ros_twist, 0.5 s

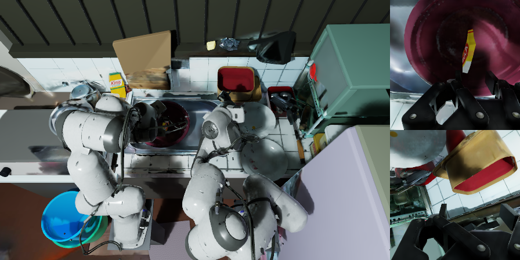R 488 -205 419, 77 -41 -49, 60 72 34, 87. L 500 195 191, 38 -11 -92, 7 99 -10, 47. Camera -194 -25 1369, 48 2 -88, 1 -100 -1

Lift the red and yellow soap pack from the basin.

right_twist: {linear: {x: 0.000, y: 0.000, z: 0.000}, angular: {x: 0.00, y: 0.00, z: 0.00}}
right_gripper: {position: 0.087}
left_twist: {linear: {x: -0.007, y: 0.007, z: -0.095}, angular: {x: 0.05, y: 0.01, z: -0.06}}
left_gripper: {position: 0.047}
